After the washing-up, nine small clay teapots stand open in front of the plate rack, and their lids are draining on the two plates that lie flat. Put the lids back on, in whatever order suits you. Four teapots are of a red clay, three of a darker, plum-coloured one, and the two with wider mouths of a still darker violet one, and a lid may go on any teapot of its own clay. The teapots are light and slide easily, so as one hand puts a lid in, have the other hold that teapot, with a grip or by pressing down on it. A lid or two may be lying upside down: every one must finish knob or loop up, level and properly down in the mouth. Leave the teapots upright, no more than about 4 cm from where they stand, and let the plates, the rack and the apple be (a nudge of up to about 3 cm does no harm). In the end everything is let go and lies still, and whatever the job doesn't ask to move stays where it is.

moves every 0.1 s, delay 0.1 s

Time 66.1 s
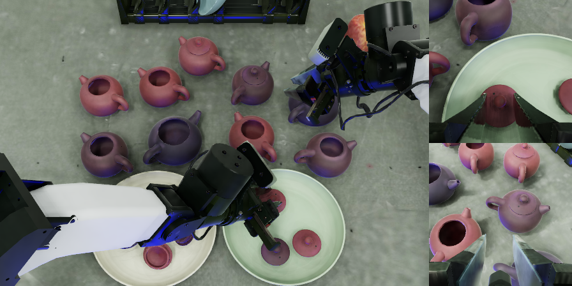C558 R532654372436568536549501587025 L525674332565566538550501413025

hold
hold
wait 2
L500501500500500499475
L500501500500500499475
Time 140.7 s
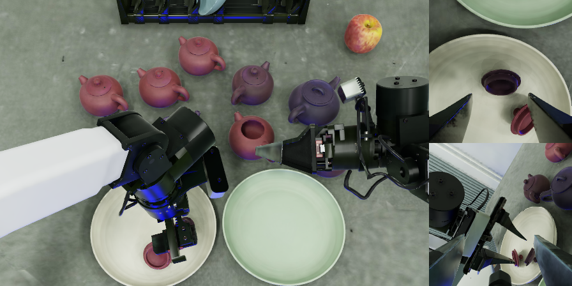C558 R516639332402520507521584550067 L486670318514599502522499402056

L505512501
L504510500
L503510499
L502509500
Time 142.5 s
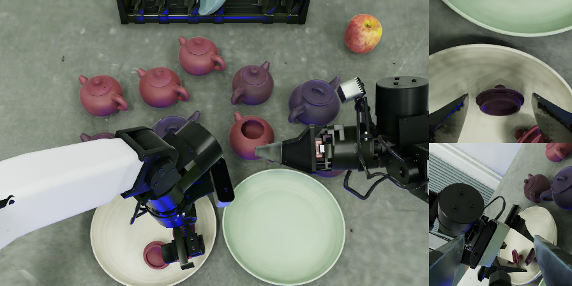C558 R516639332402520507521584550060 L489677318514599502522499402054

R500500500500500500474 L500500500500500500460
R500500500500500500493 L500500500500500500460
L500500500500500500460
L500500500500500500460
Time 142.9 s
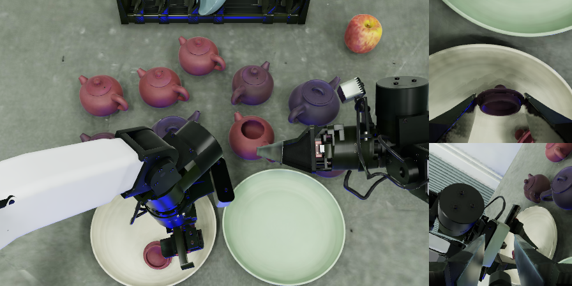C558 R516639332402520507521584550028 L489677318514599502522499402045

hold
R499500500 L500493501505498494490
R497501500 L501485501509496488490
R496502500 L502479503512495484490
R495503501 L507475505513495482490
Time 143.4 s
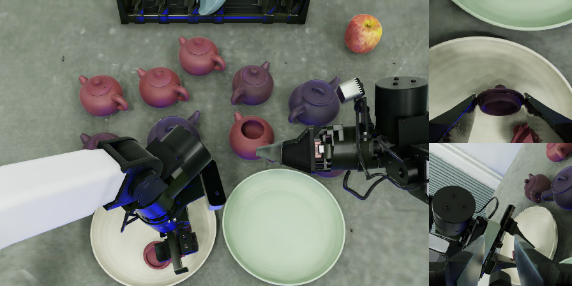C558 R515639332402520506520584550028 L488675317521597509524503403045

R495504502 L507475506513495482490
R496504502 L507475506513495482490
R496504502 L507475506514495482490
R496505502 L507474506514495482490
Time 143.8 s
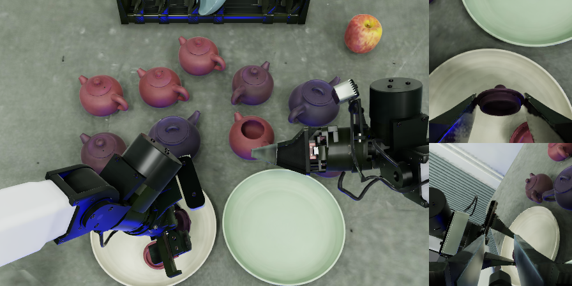C558 R514639332402519506520584550028 L488668318539588525532513406045

R496505502501501499500 L508473508514495482490
R496505502 L508472508514495481490
R496505502 L508472508514495481490
R496505502 L508472509514495482490
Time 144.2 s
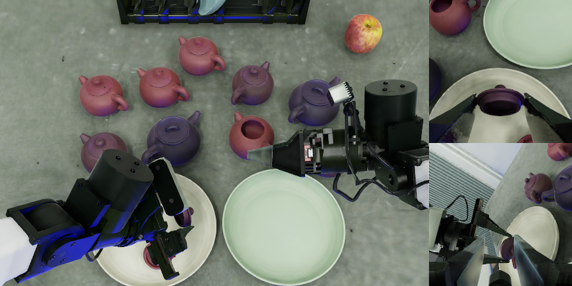C558 R512641332402520506520584551028 L489661319554574541541520411045

R496505502 L509471510514495482490
R496505502 L508471511515495482490
R496505502 L509471513515494481490
R496505503 L509471514515494481490
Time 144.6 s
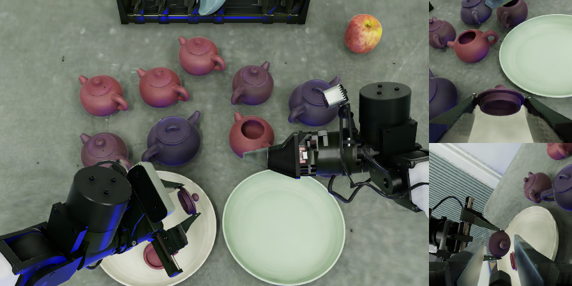C558 R511642332402520506520584551028 L492654322564554554551523417045

R496505502500501498500 L510473516515494481490
R497505502 L511477516515494482490
R498504502 L507481511511496487490
R498503502 L506484511510497488490
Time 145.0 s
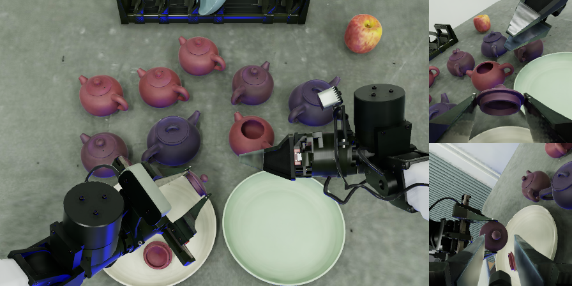C558 R510643332402521506521584550028 L495649327569532565560525424045

R497503502 L507490512510497488490
R497503503 L506492511509496488490
R498503503 L503488507507497490490
R499502502 L502490505507497492490
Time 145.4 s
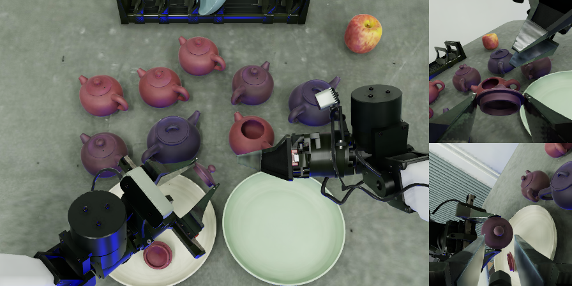C558 R509644332402521506521584551028 L498648330570518569565524428045

R499502502 L502496505506497492490
R498503502 L502498506507497492490
R498503502 L502496506507497491490
R498503501 L502494505507498491490
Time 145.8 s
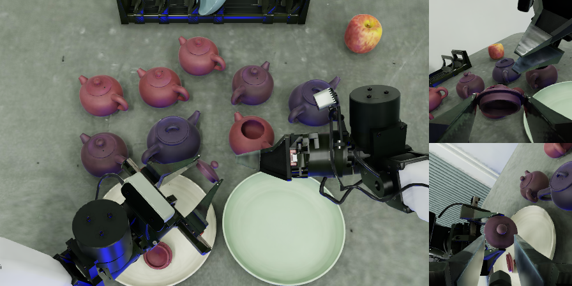C558 R509645332402521506521583551028 L499649332569509572569524431045

R499502501 L501493503505498493490
R500502501 L500491501503499496490
L500492501502499497490
L500494501
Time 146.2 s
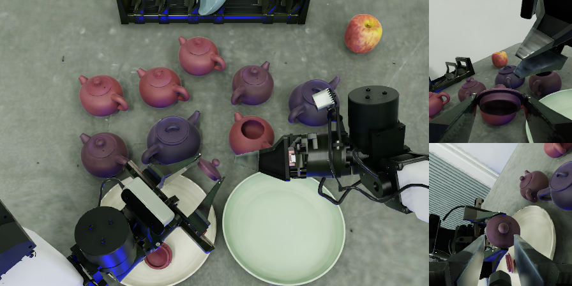C558 R508645332402521506521583551028 L499649333568502573571523433045

L500494501
L499496500
L499497500
L500498500
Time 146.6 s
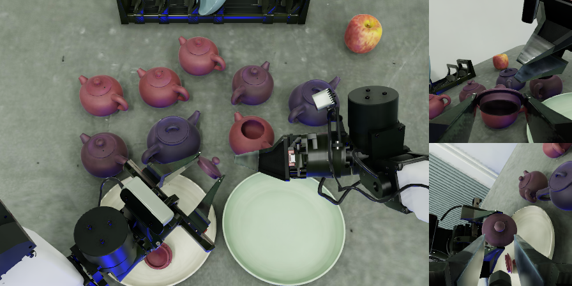C558 R508645332403521507522583551028 L499648333568500573571522434045

hold
hold
R493500501
R488501502
R487500503
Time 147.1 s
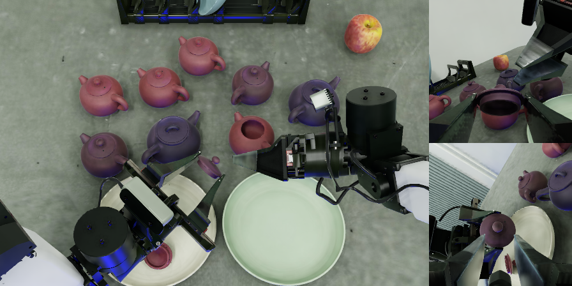C558 R507646333403522507522584550028 L499648333568500573572522434045

R489498504
R491498503
R492500501
R492501500
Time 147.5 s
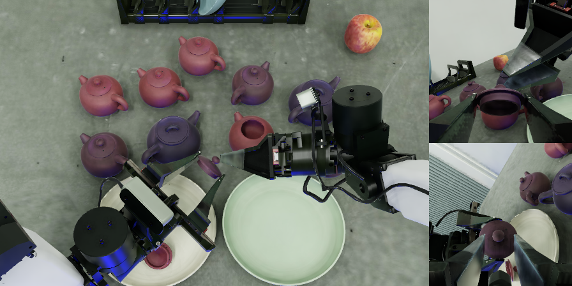C558 R503646333403522507522584550028 L499648333568500573572522434045

R492501500
R493500500
R496500500
R498499500
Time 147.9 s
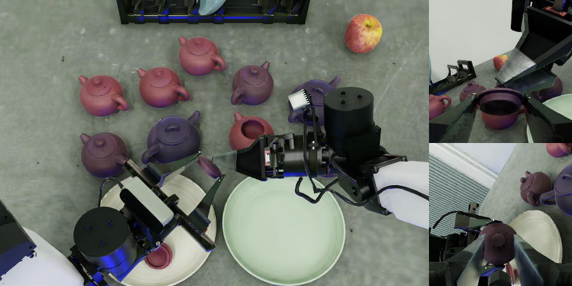C558 R501647333403522507522583550028 L499648333568500573572522434045

hold
hold
R499499500501500500473
R499499500501500500473
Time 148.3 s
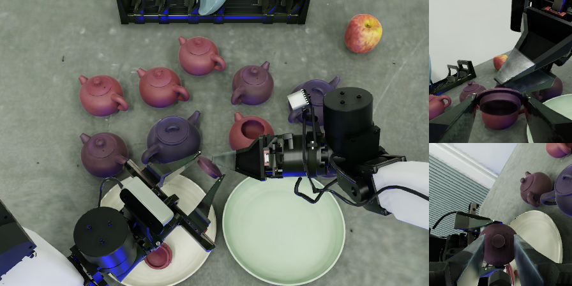C558 R501647333403522507522583550021 L499648333568500573572522434045

R499500500501500500487
R500500501501500500489
R500499501501500500489
R499500500501500500489
hold
R500500501
R500500500
hold
L500500500500500500518
L500500500500500500518
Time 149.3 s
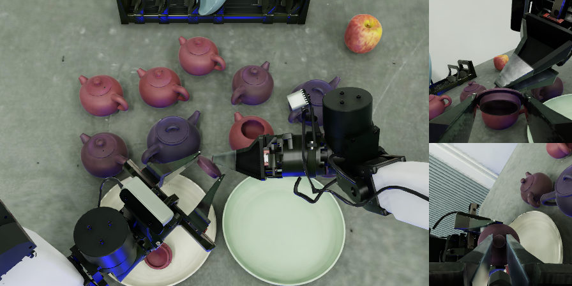C558 R500647333403522507522583551013 L499648333568500574572522434045

L500500500500500500515
hold
hold
hold
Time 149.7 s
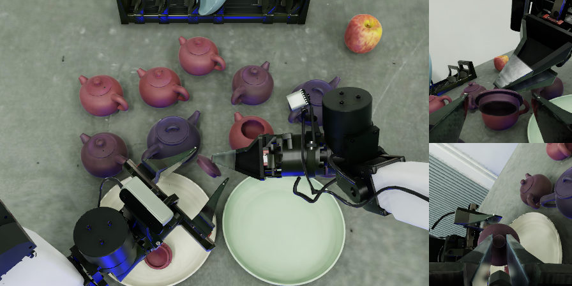C558 R500646334403522508522582552013 L499648333568500574572522434061

hold
R505496503501500501490 L492501492
R509492507503500502490 L485501484
R515481508506500497490 L497499491497503503500
R517470506508499491490 L512499503494505506500
R516470503508498489490 L517505508492506508500
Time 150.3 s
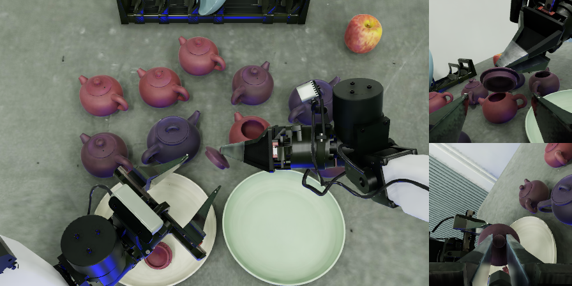C558 R504641336403523509524580556013 L497647330569502573571522433061

R520478502506499488490 L517511507490507509500
R526481504506500487490 L518511508490507509500
R526481504506500488490 L517509507491507508500
R529484504507499487490 L517510507491507508500
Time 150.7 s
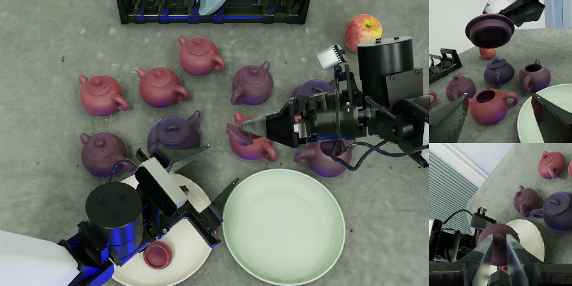C558 R512630338407535511534570563013 L504649334573516567563521426061

R533489504507498486490 L519510507491507509500
R533491504506499488490 L517509507492507508500
R534499504506499488490 L517512506492507509500
R536504505506498487490 L518513507491507510500
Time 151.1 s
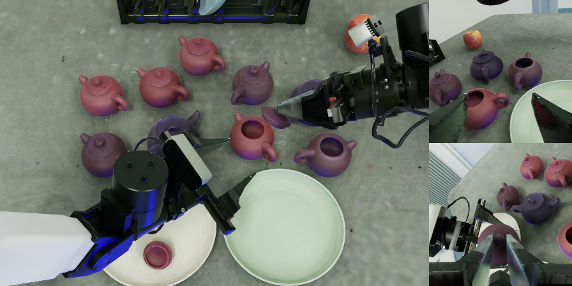C558 R523625341413548514543557570013 L511650337576529559556519419061

R534506505506498488490 L517511506492507509500
R532512504506498488490 L516513506491507509500
R532517504507498488490 L517513507491508509500
R530518505507499488490 L516512506492507508500
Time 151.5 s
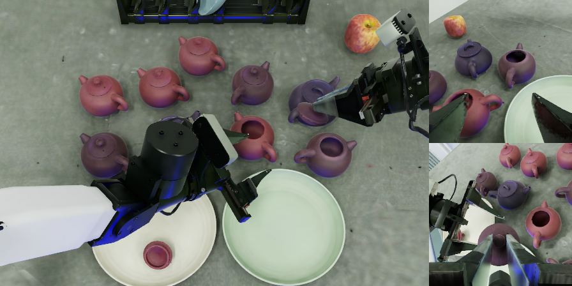C558 R536628343421559518550544575013 L518653341576542549548515413061

R527521505507499488490 L516512505492507508500
R526526504507499488490 L517512506491508509500
R524526504506499489490 L516511506491508508500
R521528505507499488490 L515513505491507509500
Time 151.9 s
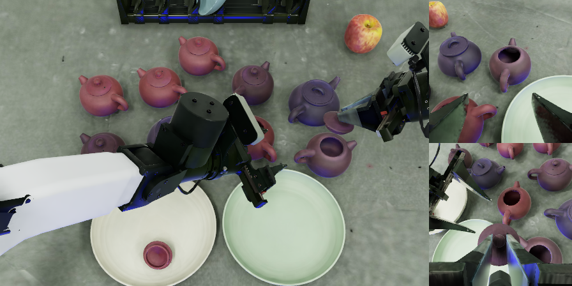C558 R547637345431569522555529578013 L525656344575554539540511409061

R518529505508499488490 L515514505491507509500
R517528505507499489490 L514513504492507508500
R512515504505499493490 L508510500494506505500
R508512503505500495490 L507509500495505504500
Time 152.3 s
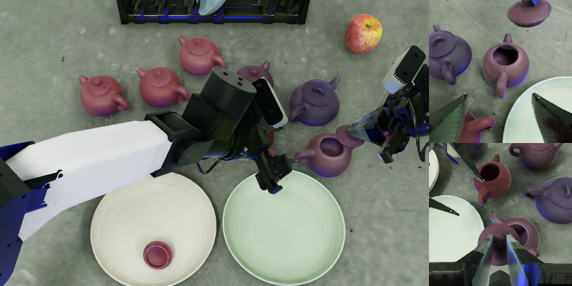C558 R553647347441576527557515581013 L530659347571564529533505406061

R506514502504500495490 L508507502496505504500
R507515502503500495490 L507508502496504504500
R506511502503500496490 L506508500496504503500
R504509501503500497490 L505507500496504503500
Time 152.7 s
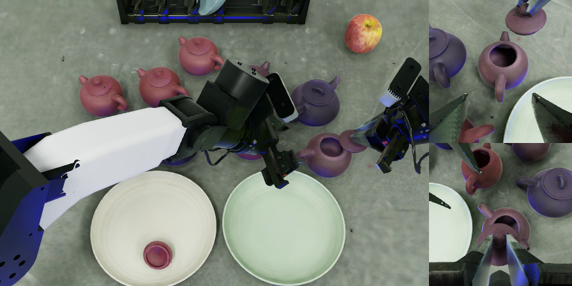C558 R555653347446578530557508582013 L533660348569568523529503404061

R504507501502500497490 L505506500497503502500
R503505501502500497490 L504505500497503502500
R503506501502500497490 L504505500497503502500
R503506500502500497490 L504505499497503502500
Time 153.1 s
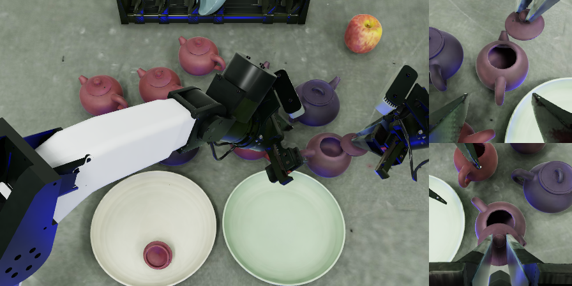C558 R557656348449579532557504582013 L534661349568571520527500404061

R502504500 L503506499498503501500
L502505498
L502504498
L501503499
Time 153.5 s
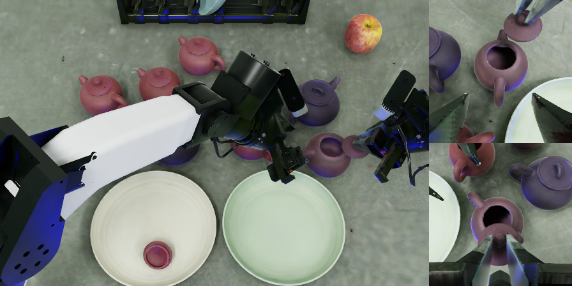C558 R557658348450580534557501582013 L535662349567572518526499403061

L501503499
L502503499
L501502499
hold
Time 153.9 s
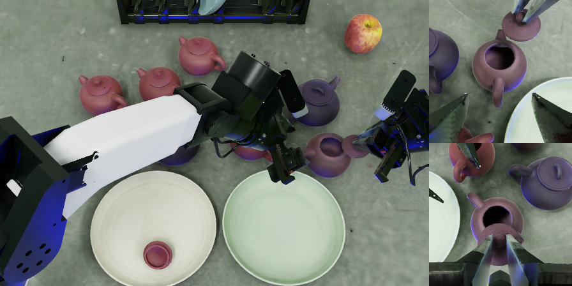C558 R557658348450580534557501582013 L535662349567572517525499403061

hold
hold
hold
L503508502500501500464
L505514503500502500464
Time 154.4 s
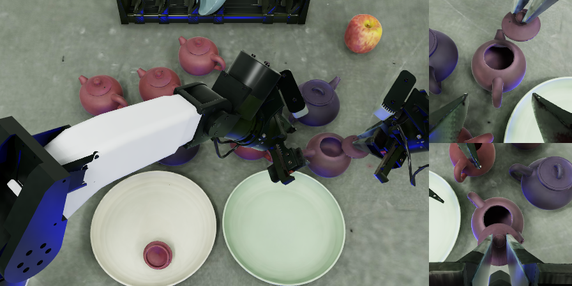C558 R557658348450580534557501582013 L536663349568572516524499403054

L506515503500502500478
L506510504
L505503503
L503503501
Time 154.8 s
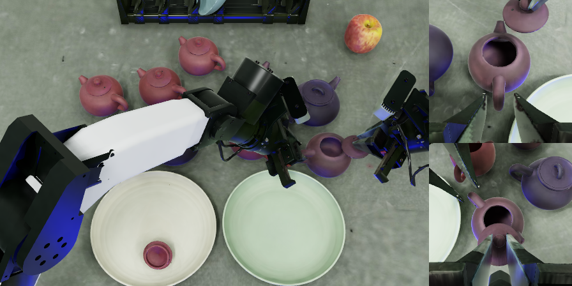C558 R557658348450580534557501582013 L537668349567573514523498403026

L503505501
L503507501
L502509500
L502508499
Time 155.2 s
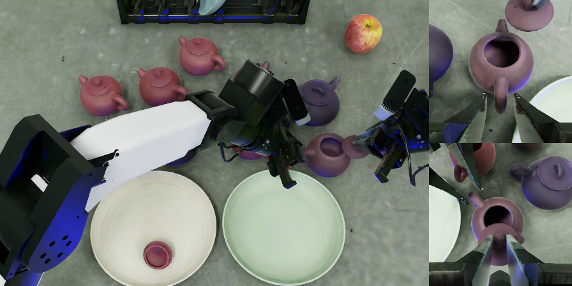C558 R557658348450580534557501582013 L538670350568572515523499403026

L502507499
L501505499
L501502499
L501501499
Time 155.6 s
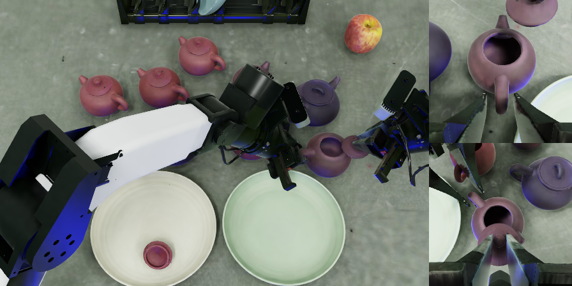C558 R557658348450580534557501582013 L538672350568572515523499403026

L501501498
L501502498
hold
hold
hold
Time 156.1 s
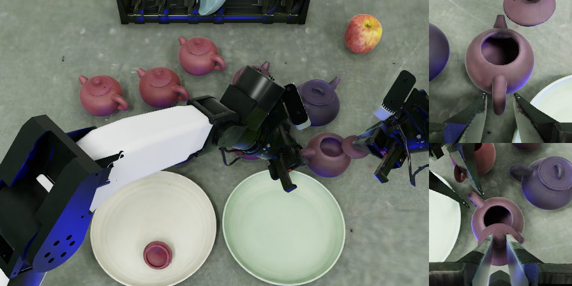C558 R557658348450580534557501582013 L538672350568572515522499402026

hold
L500500500500501501475
L500500500500501501475
L500500500500500500488
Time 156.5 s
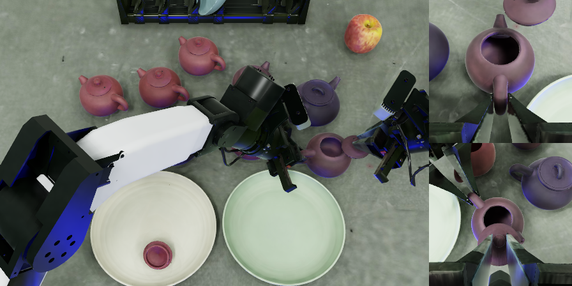C558 R557658348450580534557501582013 L538672350568572514522499402013

L499500500500500500489
L500500500500500500489
hold
hold
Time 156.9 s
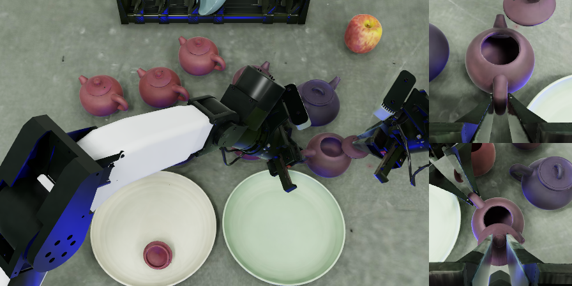C558 R557658348450580534557501582013 L538672350568572514522499402013

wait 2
R492505505
R486510509
R485512511
R489510510
R492507509
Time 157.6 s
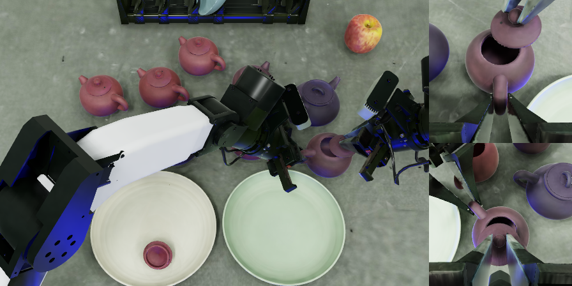C558 R552661350450580533556501583013 L538672350568572514522499402013

R495507506
R498508504
R499509503
R500507503
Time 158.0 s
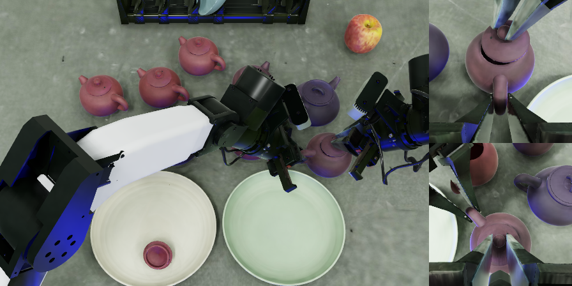C558 R550663351450580533556501583013 L538672350568572514522499402013

R500507502503501504490
R501509501506501509490
R501507501506501511490
R502505501503501506490
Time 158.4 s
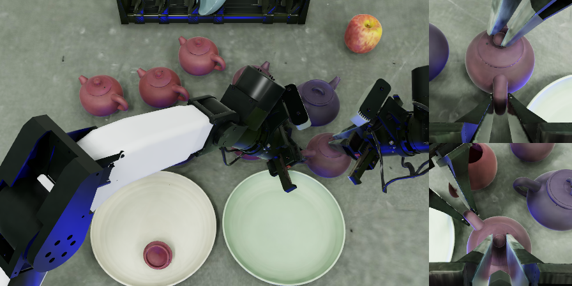C558 R550665352444574538556500583013 L538672350568572514522499402013

R502505500
R502505500
R502505500
R502505500
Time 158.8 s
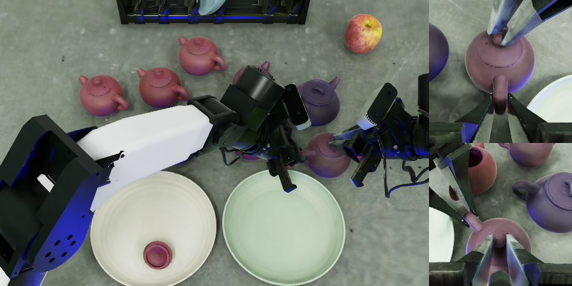C558 R550665352441570540556501583013 L538672350568572514522499402013

R502505500
R502505500
R502504500
R501504500
R501504500
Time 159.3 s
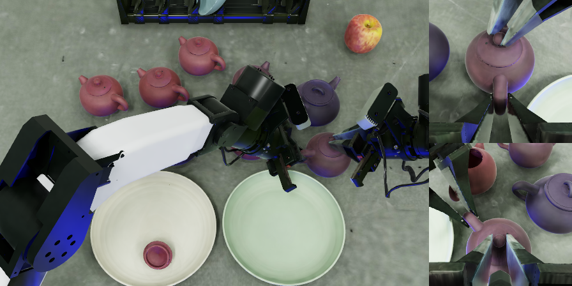C558 R550665352441570540556501583013 L538672350568572514522499402013

R501503499
R501503499
R501503499
R501503499
R501503499
R501503499
R501503499
R501503499
R501503499499500499515 L500500500500500500514
R501503499499500499515 L500500500500500500514
R501502498499500499511 L500500500500500500511
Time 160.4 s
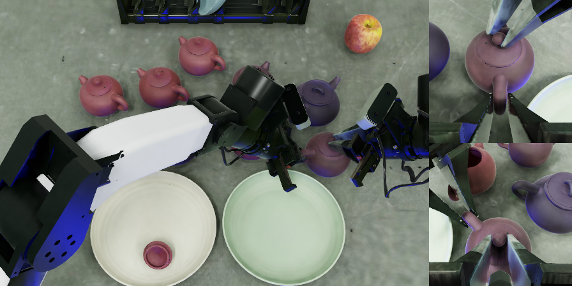C558 R550665353441570540556501583020 L538672350568572514522499402019

R501501498 L500499502
L499499502
L499499502
L499499502
R505489496504500499500 L498489501502500499500
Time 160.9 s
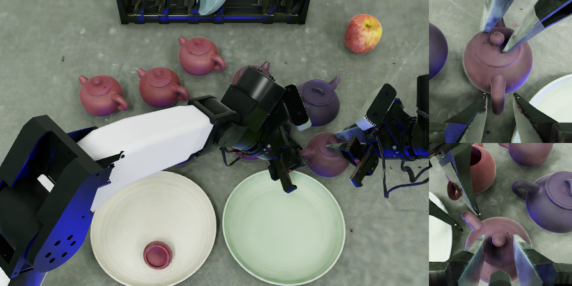C558 R550666353441570540556501583026 L538672350568572514522499402025

R510478493508500499500 L497479500503500498500
R505474496509500501500 L487475492499493500500
R496473502509499502500 L477475485495487504500
R490472501500497506500 L471482480493482507500
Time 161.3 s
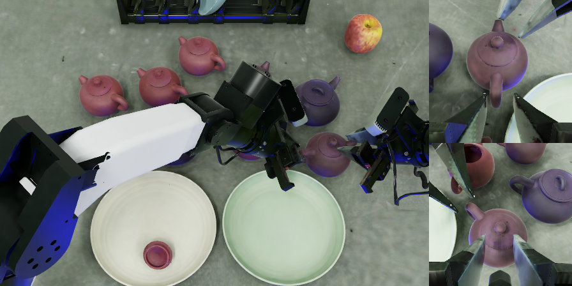C558 R553661349445571544558495581026 L535667348567573517526498404025

R487467500492496510500 L470487478492481508500
R483465497487495514500 L469490478492480508500
R482468494485495515500 L468491478492480508500
R487478495491497511500 L479494487495487505500
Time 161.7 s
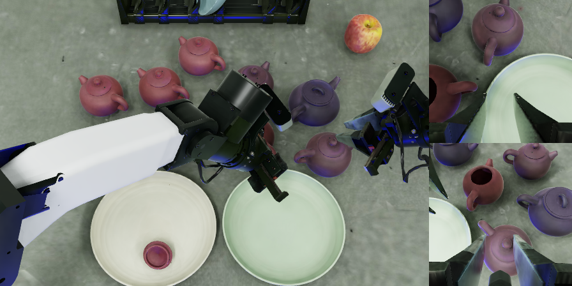C558 R550652349437570534555509583026 L524662339555581523548492413025

R485478495491497511500 L479495487495487505500
R482474496489496512500 L473496482494484506500
R484477498493497510500 L480495486496488504500
R482479495491497511500 L479495487496488504500
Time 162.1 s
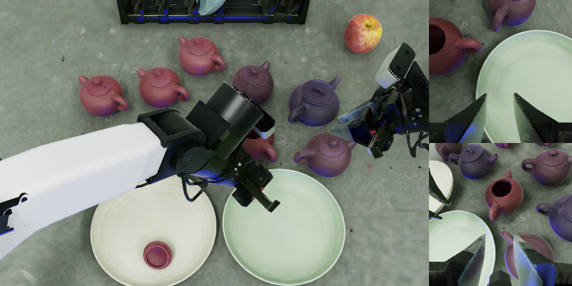C558 R546646347430568522551526582026 L515661333545586525563489423025

R478476495489497512500 L472498483494484506500
R481479497492497511500 L479497487496488505500
R480481495491497511500 L479497486496487505500
R476480494489497512500 L472499481494485507500
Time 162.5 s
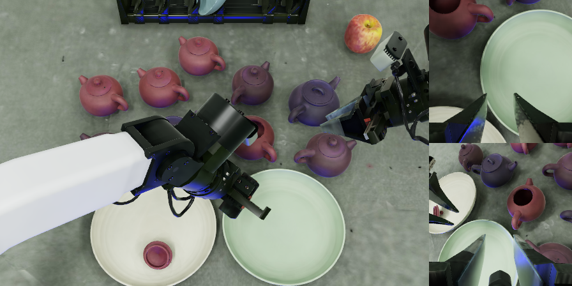C558 R540641345424564511546541578026 L508660327536590524574488434025

R480482496493498511500 L478498486496488505500
R479483496492498512500 L477499486496487505500
R475483495489498513500 L473501482495484507500
R479486496492498511500 L479499486496488506500
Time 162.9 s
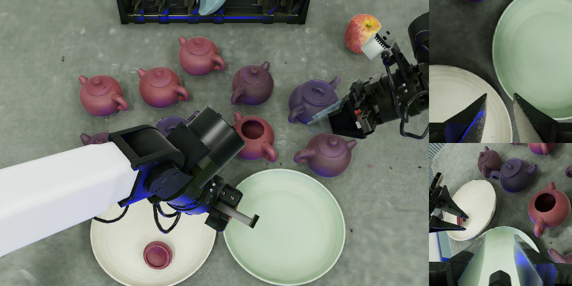C558 R534638343418558500540556573026 L500661321526594522584489448025

R479487496491498511500 L477501486496488505500
R475488495489497512500 L472503482495485506500
R479489496492498511500 L478501487497488505500
R481490496492499511500 L480502488497489505500
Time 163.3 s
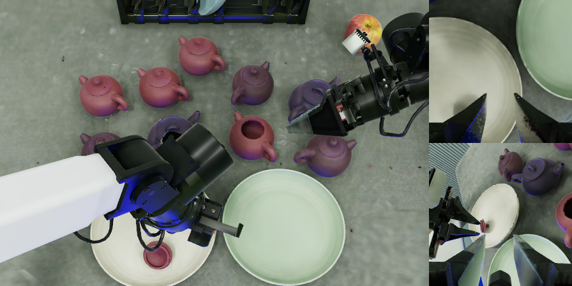C558 R526637340414549490532569565026 L491662314517597518592491462025

R481491498492499511500 L479503487497488506500
R479493497491498511500 L478503486496488506500
R487492499495499508500 L485501492499492504500
R489492500497500508500 L487501494499494503500
